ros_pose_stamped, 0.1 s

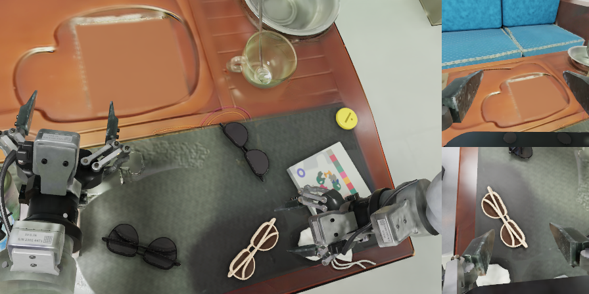R 269 -127 108, 6 43 -90, 93 30 21, 68. L 418 204 274, 95 -15 -26, -15 -99 2, 88. Camera 154 207 857, 31 -29 -91, -10 -96 27
right_pose: {position: {x: 0.2687, y: -0.1274, z: 0.1078}, orientation: {x: -0.558, y: -0.799, z: -0.200, w: 0.101}}
right_gripper: {position: 0.0684}
left_pose: {position: {x: 0.4182, y: 0.2037, z: 0.2737}, orientation: {x: 0.792, y: -0.050, z: 0.606, w: 0.054}}
left_gripper: {position: 0.0882}

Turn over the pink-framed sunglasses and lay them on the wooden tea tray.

right_pose: {position: {x: 0.2535, y: -0.1076, z: 0.0911}, orientation: {x: -0.484, y: -0.857, z: -0.138, w: 0.110}}
right_gripper: {position: 0.0626}
